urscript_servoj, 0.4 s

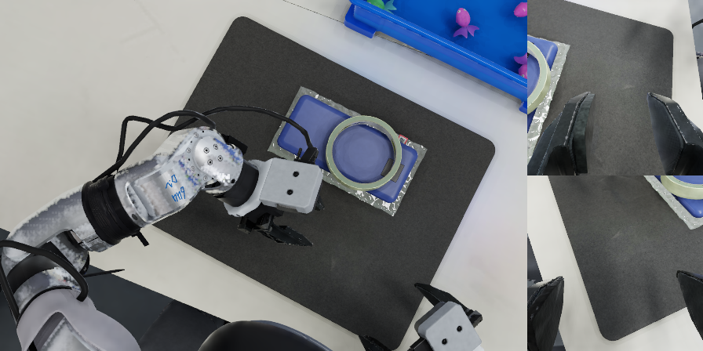R joints 7 -46 5 -26 19 24 51, 176 -99 65, 25 79 -56, 92 -38 -12, 83. L joints -27 41 -21 -21 -14 46 -61, 222 31 83, 4 -78 -62, -98 -16 14, 37. Camera 98 25 990, 16 8 -98, 46 -89 0
servoj([0.1228, -0.8092, 0.0786, -0.4600, 0.3382, 0.4197, 0.8911]) # right
rq_move(0) # right
servoj([-0.4741, 0.7083, -0.3693, -0.3744, -0.2492, 0.8096, -1.0611]) # left
rq_move(143) # left

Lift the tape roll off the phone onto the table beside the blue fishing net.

servoj([-0.9638, 0.5795, -0.6786, -0.1438, -0.0771, 1.1870, -0.9942]) # left
rq_move(145) # left
